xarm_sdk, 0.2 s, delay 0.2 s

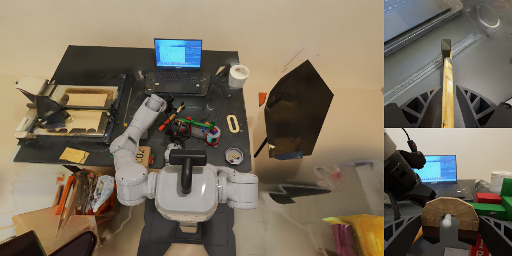R 472 80 150, 99 -8 -14, -8 -100 0, 69. L 625 129 93, 47 -36 -81, -61 -79 1, 29. Camera -198 -22 1261, 50 2 -86, 5 -100 1
right.set_servo_cartesian([472.5, 80.4, 149.8, -179.7, -82.1, -4.9])
right.set_gripper_position(649)
left.set_servo_cartesian([624.8, 129.1, 92.5, 179.5, -36.3, -37.3])
left.set_gripper_position(276)

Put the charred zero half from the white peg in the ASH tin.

right.set_servo_cartesian([456.8, 82.4, 160.0, -178.6, -82.1, -6.1])
right.set_gripper_position(265)
left.set_servo_cartesian([604.8, 150.0, 116.9, 179.4, -28.6, -40.8])
left.set_gripper_position(264)
